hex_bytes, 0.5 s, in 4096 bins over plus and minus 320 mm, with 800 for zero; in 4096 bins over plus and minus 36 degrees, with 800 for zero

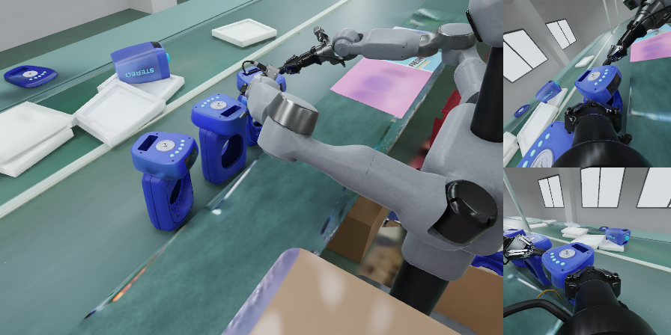R 81 658 1352, -88 47 5, 6 0 100, 0. L -2 660 1203, -13 48 87, 89 45 -11, 0. Camera 888, 0 64 77, 100 -1 0

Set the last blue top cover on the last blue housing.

7E387E7D57A780581DFFF7AC7C67BE8157EB7EDFFF
